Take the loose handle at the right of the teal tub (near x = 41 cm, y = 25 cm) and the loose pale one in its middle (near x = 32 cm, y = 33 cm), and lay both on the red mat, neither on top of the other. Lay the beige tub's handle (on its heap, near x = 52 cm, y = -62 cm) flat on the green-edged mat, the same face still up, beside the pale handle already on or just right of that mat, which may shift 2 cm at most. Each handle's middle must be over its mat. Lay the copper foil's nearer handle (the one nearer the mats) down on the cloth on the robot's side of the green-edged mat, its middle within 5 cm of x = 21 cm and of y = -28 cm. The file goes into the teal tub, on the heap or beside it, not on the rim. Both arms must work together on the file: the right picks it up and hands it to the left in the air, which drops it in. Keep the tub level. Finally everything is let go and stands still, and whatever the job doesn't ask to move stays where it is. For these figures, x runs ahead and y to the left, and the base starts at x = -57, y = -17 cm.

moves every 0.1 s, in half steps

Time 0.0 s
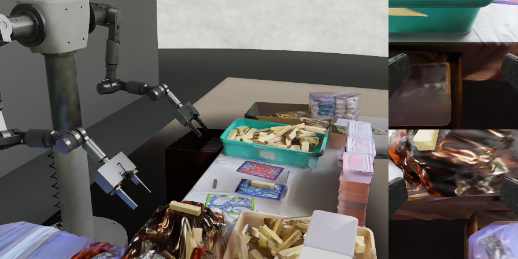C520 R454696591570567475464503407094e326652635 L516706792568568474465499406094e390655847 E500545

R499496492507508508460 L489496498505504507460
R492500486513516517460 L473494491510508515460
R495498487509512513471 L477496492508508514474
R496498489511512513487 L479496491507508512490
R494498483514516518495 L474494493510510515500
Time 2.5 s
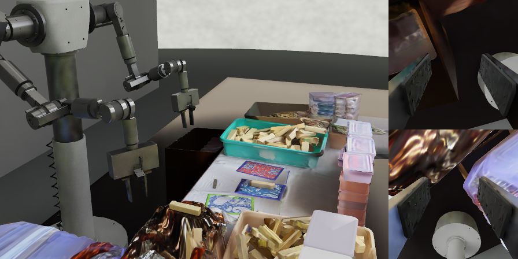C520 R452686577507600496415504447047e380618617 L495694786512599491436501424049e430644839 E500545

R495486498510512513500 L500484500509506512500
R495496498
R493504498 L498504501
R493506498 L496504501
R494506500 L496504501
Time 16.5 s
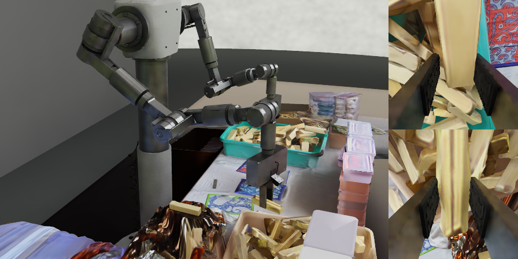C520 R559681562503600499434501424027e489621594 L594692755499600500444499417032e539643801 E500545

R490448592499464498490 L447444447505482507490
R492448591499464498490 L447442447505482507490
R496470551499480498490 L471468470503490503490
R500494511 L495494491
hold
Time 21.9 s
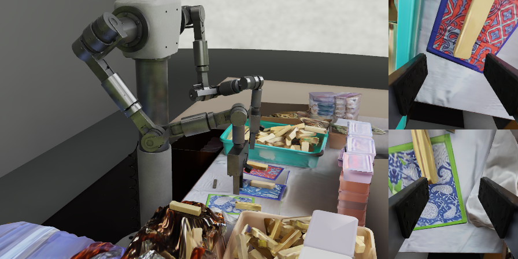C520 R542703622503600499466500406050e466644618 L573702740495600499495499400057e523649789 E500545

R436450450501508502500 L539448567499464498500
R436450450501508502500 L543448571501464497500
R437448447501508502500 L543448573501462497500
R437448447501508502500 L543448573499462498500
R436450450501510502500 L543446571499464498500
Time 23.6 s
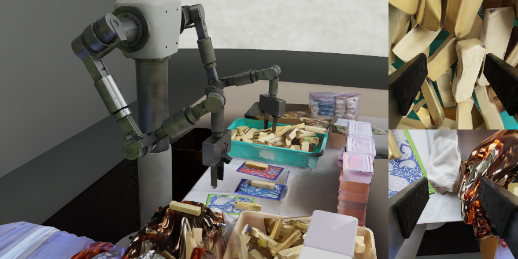C520 R522686605502600499457500410050e454648607 L604704795498600498548500412057e533645813 E500545

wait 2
R469514475503500501500e469510492
R398540419e398528479
R343550376e345532469
R363534394496502501500e368518473
R435514454e440506489
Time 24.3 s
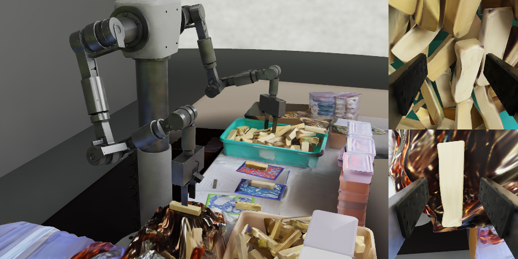C520 R494694585500600500456500410050e431652602 L604704794498600498547500412057e533645812 E500545

R486504492
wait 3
L497502499
R503502503 L499502496
R503504503 L499504496
R503504503 L498504494
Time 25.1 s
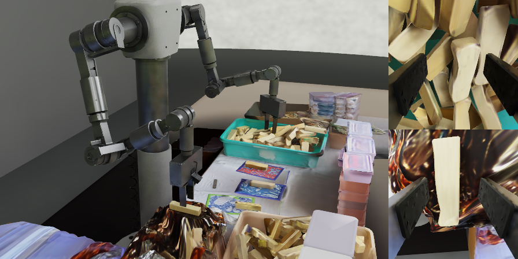C520 R494695585501600499457500410050e430652602 L604704793498600498547499412057e534645812 E500545

R501502504 L498504494500502500500
R502502506 L498504494
R504504505 L498504494
R503504503 L499504496
R501504502 L499504498
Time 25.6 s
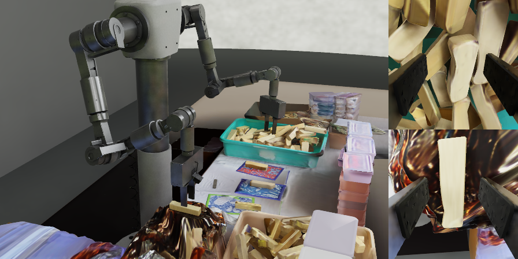C520 R495695586501600500457500410050e430653603 L604705792498600498547499412057e533646811 E500545

R500504500 L499504498
R500506500 L499506498
R503506501 L499506496
R503506501502500499500 L499506496500502500500
R501506502 L499506498
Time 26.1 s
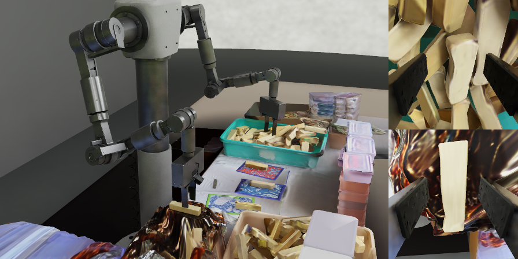C520 R496696586501600499457500410050e430653604 L604706791498600498546499411057e533646811 E500545

R501504502 L499506498
R501504502 L499504498
R500504500 L500504500
R500506500 L499506498
R500506500 L499506498
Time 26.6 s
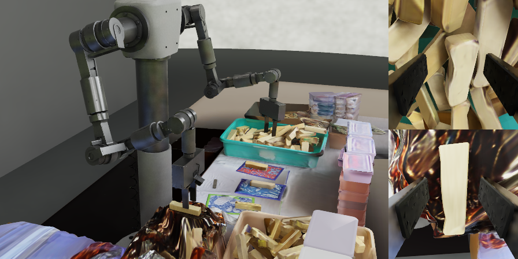C520 R496697586502600500456500410050e430653604 L604708791498600498546499411057e533646811 E500545

R498506501 L500506500
R498506501 L500506500
R500506500 L500506500
R500506500 L500506500
R500504500 L500506500
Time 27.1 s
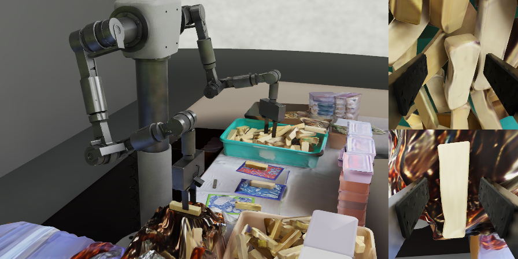C520 R496699586502600500456500410050e429653604 L604709791498600498546499411057e532646811 E500545

L500506500
L499506498
L499506498
L500506500
L498506501
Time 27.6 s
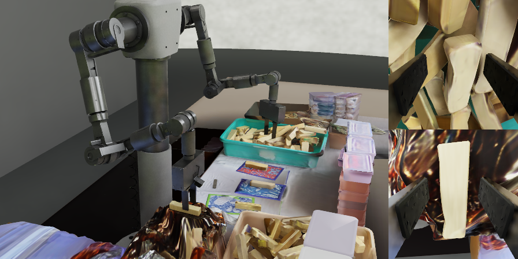C520 R496699586502600500456500410050e429653604 L604711791498600498547499412057e532646811 E500545

L498506501
L500506500
L501506497
L500506500
L500506500
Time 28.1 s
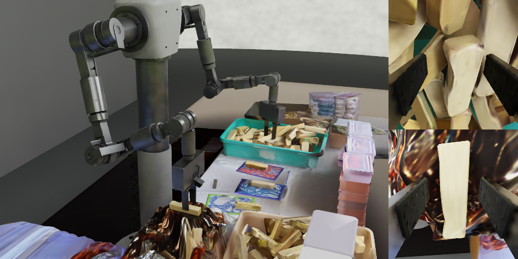C520 R496699586502600500456500410050e429653604 L604712791498600498547499411057e532646811 E500545

L499506498
L500506500
L500500500
L500500500
L498500501
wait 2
R500508500
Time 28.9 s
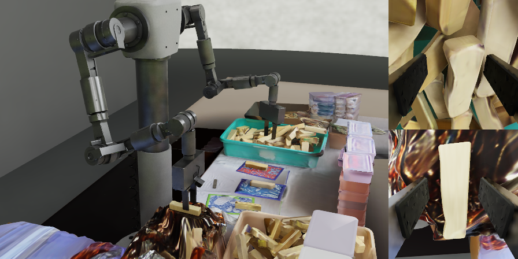C520 R496699586502600500456501410050e429653604 L604712791498600498546499411057e531646812 E500545

R500516500
R500514500
R500510500
R500506500500500500460 L500500500500500500460
R500502500500500500460 L500500500500500500460
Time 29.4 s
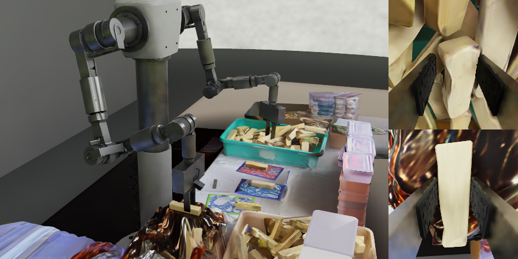C520 R496702586502600500456501410030e428653605 L604712791498600498546499411036e531646812 E500545

R500500500500500500470 L498500501500500500462
R500500500500500500471 L500500500500500500467
R500500500500500500471 L500500500500500500467
R500500500500500500471 L500500500500500500467
R500482500 L500482500
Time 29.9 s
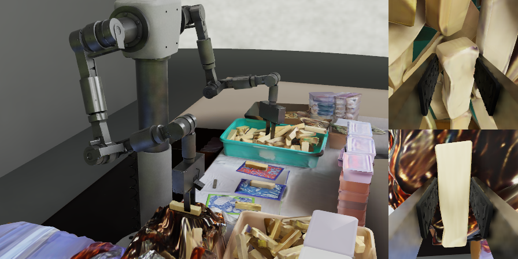C520 R496702586501600500456501410030e429653605 L604712791498600498547499412034e532646812 E500545

R500464500 L500464500
R503450514500514500490 L500450500501514502490
R506442526500528500490 L500442500499528503490
R512440553500532500490 L495438459499532503490
R517440577499536498490 L486440420500536504490
